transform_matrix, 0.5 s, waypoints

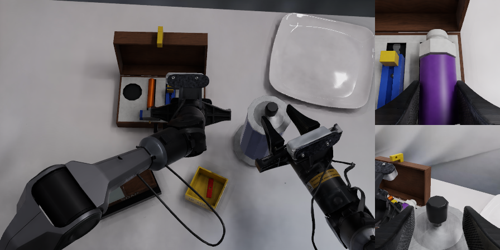R 364 -175 197, 85 49 -18, 50 -87 -1, 46. L 447 -9 53, 64 2 -76, 4 -100 1, 34. Camera 8 -37 985, 38 3 -92, 8 -100 0
right matrix: 0.156 0.495 0.855 0.364 0.080 -0.869 0.489 -0.175 0.985 -0.007 -0.175 0.197; gripper: 0.046
left matrix: 0.764 0.041 0.644 0.447 0.039 -0.999 0.018 -0.009 0.644 0.011 -0.765 0.053; gripper: 0.034

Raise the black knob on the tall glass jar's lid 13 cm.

right matrix: 0.150 0.496 0.855 0.380 0.079 -0.868 0.490 -0.164 0.985 -0.006 -0.170 0.193
left matrix: 0.755 0.052 0.653 0.446 0.061 -0.998 0.009 -0.009 0.653 0.033 -0.757 0.052; gripper: 0.000
